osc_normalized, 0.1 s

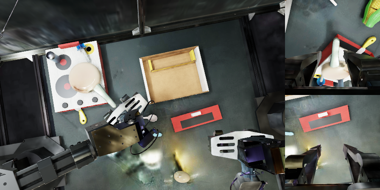R 12 -168 198, 3 -2 -100, -16 -99 2, 41. L 156 135 121, 30 22 -93, -56 83 2, 41. Camera 131 54 767, 7 -2 -100, -19 -98 0

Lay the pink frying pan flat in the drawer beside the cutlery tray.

[0.000, 0.000, 0.000, 0.000, 0.000, 0.000, -0.25, -0.015, 0.012, 0.002, 0.001, -0.003, 0.006, -0.32]
